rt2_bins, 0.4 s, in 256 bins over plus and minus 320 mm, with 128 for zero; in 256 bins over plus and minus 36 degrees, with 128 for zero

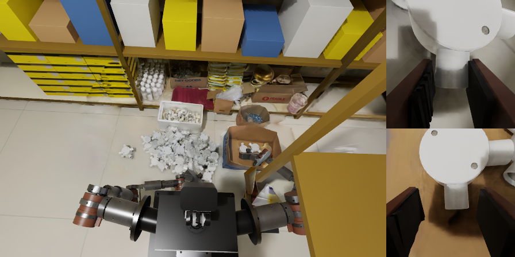R 516 -414 59, 49 8 -87, 4 -100 -7, 41. L 294 -56 51, 15 -55 -83, -74 -61 27, 23. Camera -89 23 1607, 47 0 -88, 3 -100 2

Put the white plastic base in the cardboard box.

0 127 127 135 128 128 128 105 129 129 133 128 128 128 255
